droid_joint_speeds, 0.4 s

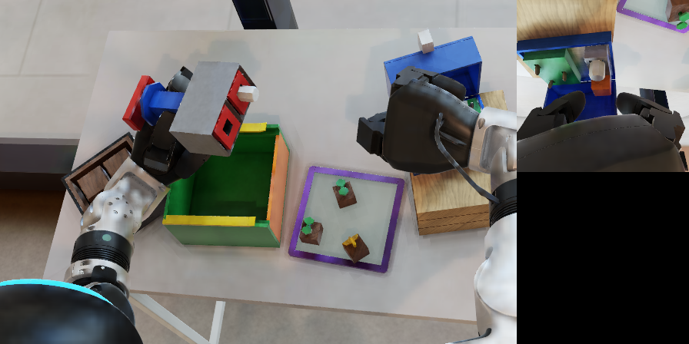R joints -65 -50 77 51 -78 -19 -70, 394 -153 127, 63 12 -77, -19 98 0, 34, tips -21 65 130, -22 105 124, -51 43 53. L joints -43 -1 37 54 -23 21 -55, 359 81 218, -8 -39 92, 98 -22 -1, 19, tips 19 69 125, 15 90 124, 47 33 51. Camera 1 -199 854, 40 25 -88, 12 -97 -23

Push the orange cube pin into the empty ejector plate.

[0.00, 0.04, 0.01, 0.08, -0.01, 0.01, -0.04, 0.59, 0.000, 0.000, 0.000, 0.000, 0.000, 0.000, 0.000, 0.000, 0.000, 0.00, 0.00, 0.00, 0.00, 0.00, 0.00, 0.00, 1.00, 0.000, 0.000, 0.000, 0.000, 0.000, 0.000, 0.000, 0.000, 0.000]
